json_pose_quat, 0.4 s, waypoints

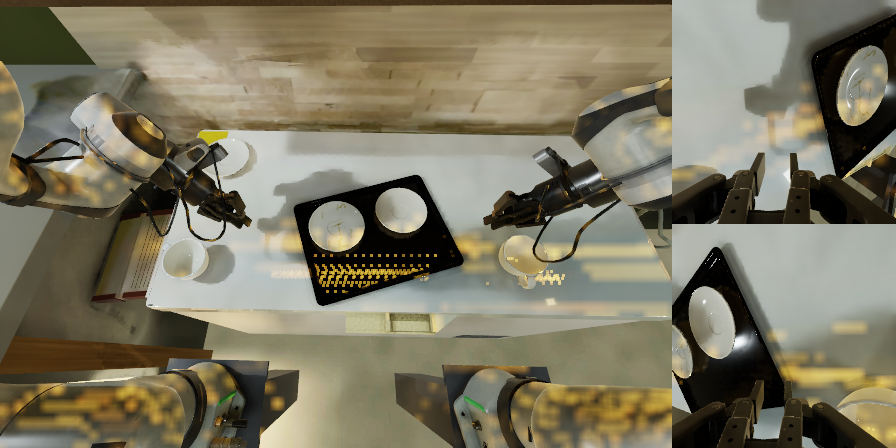R 391 -353 103, -1 51 -86, -18 -85 -50, 24. L 389 268 96, -20 -52 -83, -4 -84 53, 28. Camera 84 19 709, 44 2 -90, 2 -100 -1
{"right": {"position": [0.391, -0.353, 0.103], "rotation": [0.264, -0.960, 0.086, 0.028], "gripper": 0.024}, "left": {"position": [0.389, 0.268, 0.096], "rotation": [0.275, 0.956, -0.045, -0.091], "gripper": 0.028}}

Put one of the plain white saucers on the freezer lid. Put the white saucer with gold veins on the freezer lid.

{"right": {"position": [0.438, -0.234, 0.049], "rotation": [0.374, -0.908, 0.176, -0.068]}, "left": {"position": [0.459, 0.115, 0.051], "rotation": [0.373, 0.900, -0.209, -0.085], "gripper": 0.027}}
